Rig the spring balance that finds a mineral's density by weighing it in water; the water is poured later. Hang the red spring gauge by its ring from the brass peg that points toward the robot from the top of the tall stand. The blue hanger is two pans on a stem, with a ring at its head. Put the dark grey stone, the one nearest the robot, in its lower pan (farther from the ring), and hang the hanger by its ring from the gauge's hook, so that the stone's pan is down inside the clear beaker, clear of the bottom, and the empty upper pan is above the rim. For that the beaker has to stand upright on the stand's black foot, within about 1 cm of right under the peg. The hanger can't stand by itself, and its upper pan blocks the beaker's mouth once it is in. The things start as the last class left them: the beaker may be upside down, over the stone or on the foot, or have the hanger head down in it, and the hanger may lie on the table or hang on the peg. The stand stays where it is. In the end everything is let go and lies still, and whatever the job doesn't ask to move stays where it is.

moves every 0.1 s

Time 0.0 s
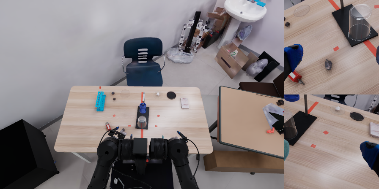C558 R550764335479524595596486525095e559717244 L475770342534539585587521456094e447726249

R487506507495500500500
R475512514490500499500
R457514524486499500500
R448517530483499500500
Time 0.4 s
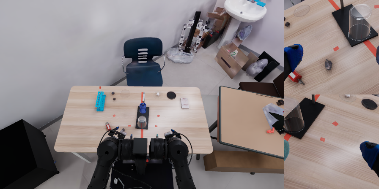C558 R538772340478543588595489529095e556725247 L475770342534539585587521456094e447726249

R442516534483499500500
R442516535483499500500
R443516534483499500500
R446518532483500500500
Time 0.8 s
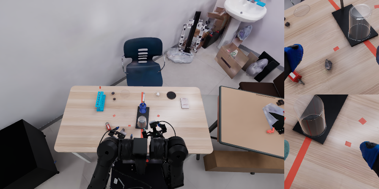C558 R520778351478562575595495532095e545742260 L475770342534539585587521456094e447726249

R458514525487500501500e482526548
R469510518491499501500e496517540
R487507508495499499500
R495503502
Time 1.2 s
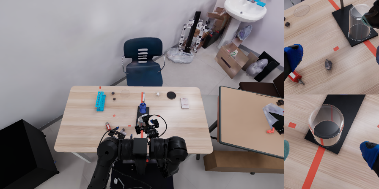C558 R508782360478571566594499533095e540749275 L475770342534539585587521456094e447726249

hold
R499501499
R499501499
R499501499
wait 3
R496509507
R493517515
R493522521e505506526 L504498503493497490500
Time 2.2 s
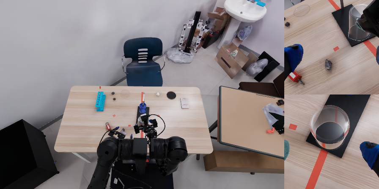C558 R505786361477572565594501533095e539750278 L475770342534539585587521456094e447726249

R493523522e508506529 L508497506486494480500
R495521520501499498500 L510492510484492476500
R495518517 L510491511483492475500
R498510510501500499460 L510490511483492474500
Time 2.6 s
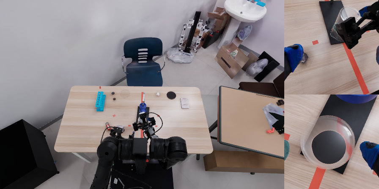C558 R503795369477572566595500532089e540751288 L480770343542550576591476466094e450731252

R500503504501500500460e513501512 L510490512483492474500
R501499501501500500470e517501511 L509491512483492475500
R503499502501498498488 L509491512483492475500
R503499502501499498488 L509491511483491475500
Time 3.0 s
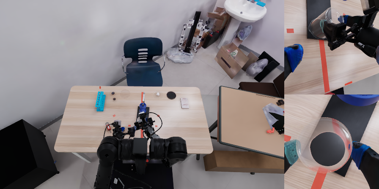C558 R502795370477572566595501532064e544752290 L484767346551553567580442485094e452738257

R503500502500500499488 L510492511482491474500
R501485500e512500507 L510493511482492474500
R501470500e515499509 L509493511482492474500e502514521
R500463500507500511490 L509493511482491474500e505512519
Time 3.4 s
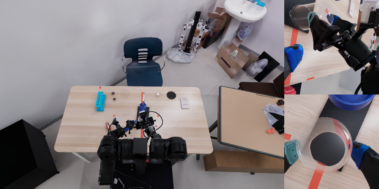C558 R504791369479574564595500532064e547751292 L488764349563550560553417513094e456744265

R500466498512502523490 L509495510481492474500
R507481490512504527490 L508495510483492477500
R508487488512504528490 L507495509486493480500
R507488488511504528490 L505496505493496488500
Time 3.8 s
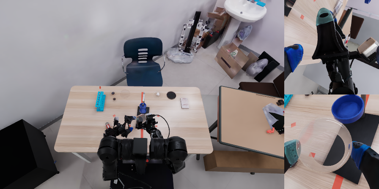C558 R502778367456543579589532532064e552749280 L492762352572543555522411540094e460748271

R508489489511504528490 L501499503498499496500e513503505
R509491489511504528490 Le512502504
R509492488511504528490 L500499502
R508491489511504528490
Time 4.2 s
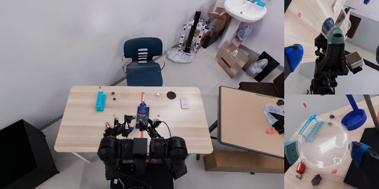C558 R504771364449506586571559538064e553748274 L493762352573542554519411542094e463748272

R508491489510503529490
R507491490510503529490
R507491491511504529490
R505490493510504526490e497506518
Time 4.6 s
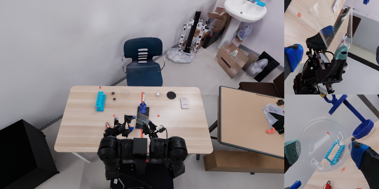C558 R508767360457475587549575546064e550748275 L493762353573541554519411542094e463748272

R502492494508502522490e500506520
R500496496505500511490
hold
hold
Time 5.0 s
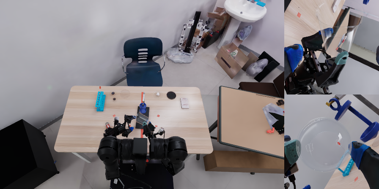C558 R509765358464462585536579550064e550750279 L493762353573541554519411542094e463748272

R499499501
R499499501
hold
hold
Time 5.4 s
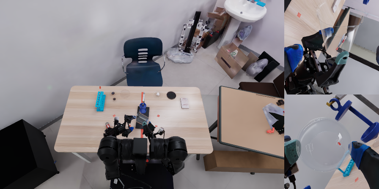C558 R509765358464461585535579551064e550750280 L493762353573541554519411542094e464748272

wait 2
L507505507
L514509513500500501500
L521512517
Re511500508 L522512518500501501500
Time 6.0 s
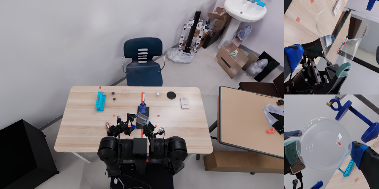C558 R508765358465461585535579551064e551750280 L497765358572543555521411542094e466750276

Re514500511 L520510517
L517508515
R502500501 L510505508500500500460e494502507
L504503502499500501460e490501502
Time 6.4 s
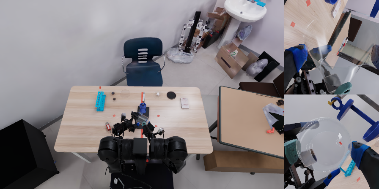C558 R508764358464461585534579551064e553750282 L503767362572542555521411541075e468751280

Re512499510 L500502498499501501471
Re513499512 L500501499500501500484
L499501500500500500484
L499501500500500501484
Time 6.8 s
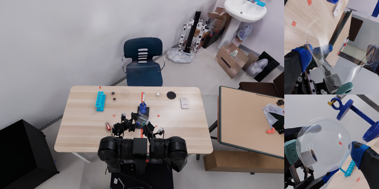C558 R508765358464461585534579551064e556750284 L503768362572543555521412542069e466751280

R501501500500500499526
R500501499500500500526e509499510
R501500500500500500519e508499509
R498500499
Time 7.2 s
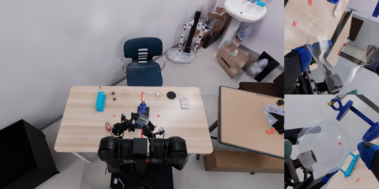C558 R508765358464461585534579551088e557749286 L503768362572543554521412542069e466751280

hold
hold
R506506486
R513512473
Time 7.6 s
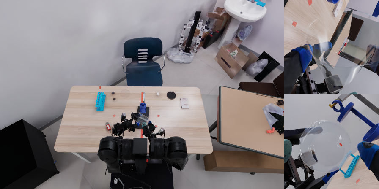C558 R510765356465459584535578552089e559749286 L503768362572543554521412542069e466751280

R515516471499498493500
R514515476500496486500
R509502501503495477500 L499510498508504506490
R501491521504493471500e534485512 L497520496516507512490
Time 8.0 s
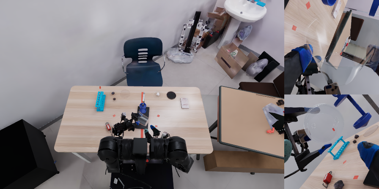C558 R513771349452469582547570554089e565746282 L503768363572542556524410536069e465751280

R499482532505493470494e535483518 L497531492519509516490
R499479533506492470494 L497534491521510517490e476496491
R497481531506492470493 L498532493522510518490e475497496
R499480534507493470500 L499532494521510519490
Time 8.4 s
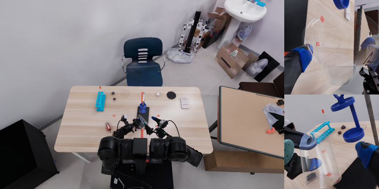C558 R513766362433494574567538564082e578738290 L501780362569539562551414497069e457750278

R499480534507492470500 L502527496521511518490
R499480533506492469500 L502524499521510519490
R499483528506494475500 L502520504522510519490
R499484523506495481500 L504518505522510519490
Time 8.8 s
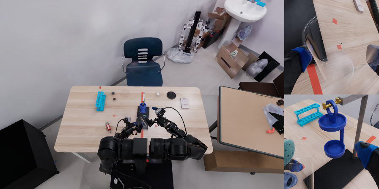C558 R513760374428518567569506572081e583733299 L502788362567536565569438464069e454750280

R499492512503497490500 L504516507522510519490
R500495504501499497500 L506513508522510519490
L506511510523509520490
L506510511523509520490
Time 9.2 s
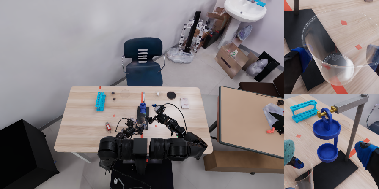C558 R513758377429521567568500573081e583732301 L504792365566533567575470441069e453751285

L505509510519508517490
L504507510516506515490
L503504506509503509490
L501502502503501502490
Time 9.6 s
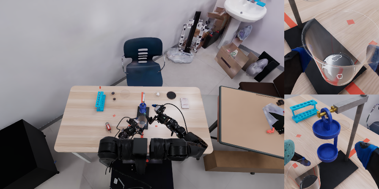C558 R513758377429521567568500573081e584732301 L506795369566530569573499431069e453751290

hold
hold
hold
hold
R493502506 L501506501499501501490
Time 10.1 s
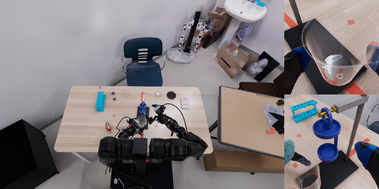C558 R513758376428521567568501573081e584732301 L505795369566530569573499431069e453751291

R486504512 L501512503498501502490
R479505517 L500510503498501502526
R479505519 L502503501499501500526
R482505517 L502502499499500500520
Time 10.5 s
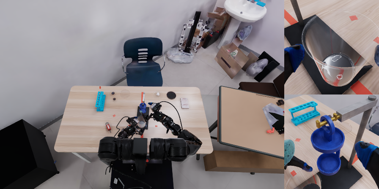C558 R506760382428521566568501573081e577737306 L505798370566532568572500431092e453751293

R486504514 L502502499
R492503508501501500460 L502501499
R496501503501500500460 L501502498
R499500501500500500468 L492494489
